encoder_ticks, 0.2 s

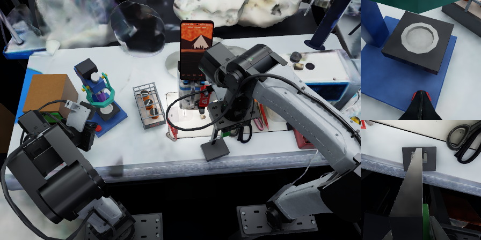R joints 34 82 81 -86 0 19, 200 -74 203, 4 3 -100, 26 -97 -2, 21. L joints 38 91 39 -15 46 60, 307 301 57, 66 -39 -64, -51 -86 0, 0. Camera -105 65 826, 47 -4 -88, -8 -100 0
2436,2987,2971,1068,2047,2266,21,2486,3087,2492,1878,2569,2728,0

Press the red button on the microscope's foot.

2440,2980,2967,1063,2045,2269,0,2485,3088,2492,1878,2569,2728,0
